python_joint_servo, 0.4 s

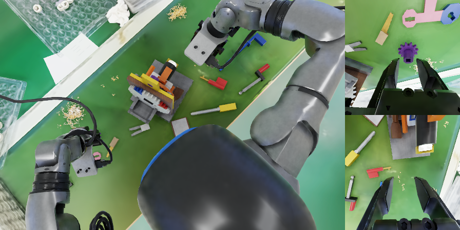R joints -52 -87 63 3 21 -9 54, 247 -233 122, 9 31 -95, 98 16 14, 38. L joints -69 50 -66 14 98 -64 -6, 304 116 48, 21 -16 -96, 58 82 -1, 32. Camera 91 14 765, 14 -13 -98, -69 -72 0
right.servo_j([-0.903, -1.512, 1.108, 0.047, 0.359, -0.160, 0.951])
right.gripper.move(0.038)
left.servo_j([-1.205, 0.867, -1.143, 0.247, 1.713, -1.115, -0.104])
left.gripper.move(0.032)

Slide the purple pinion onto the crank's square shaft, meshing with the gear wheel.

right.servo_j([-0.731, -1.586, 1.152, 0.176, 0.439, -0.393, 0.879])
right.gripper.move(0.048)
left.servo_j([-1.238, 0.864, -1.259, 0.285, 1.689, -1.035, -0.077])
